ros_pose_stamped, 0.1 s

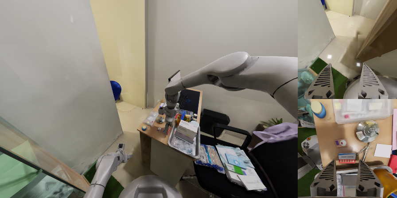R 516 -152 32, -4 -6 -100, 83 -56 0, 92. L 416 237 -217, 46 1 -89, 0 -100 -2, 119. Base. Camera 49 24 642, 84 0 -54, 0 -100 1
right_pose: {position: {x: 0.5162, y: -0.1520, z: 0.0315}, orientation: {x: 0.884, y: 0.466, z: -0.032, w: 0.016}}
right_gripper: {position: 0.0923}
left_pose: {position: {x: 0.4163, y: 0.2367, z: -0.2168}, orientation: {x: -0.971, y: 0.002, z: -0.239, w: 0.007}}
left_gripper: {position: 0.1191}
base: {forward: 0.0000, left: 0.0000, turn_left: 0.000}

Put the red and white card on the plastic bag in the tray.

right_pose: {position: {x: 0.5156, y: -0.1522, z: 0.0282}, orientation: {x: 0.884, y: 0.466, z: -0.032, w: 0.016}}
right_gripper: {position: 0.0935}
left_pose: {position: {x: 0.4164, y: 0.2368, z: -0.2166}, orientation: {x: -0.971, y: 0.002, z: -0.239, w: 0.007}}
left_gripper: {position: 0.1189}
base: {forward: -0.0001, left: -0.0001, turn_left: 0.001}
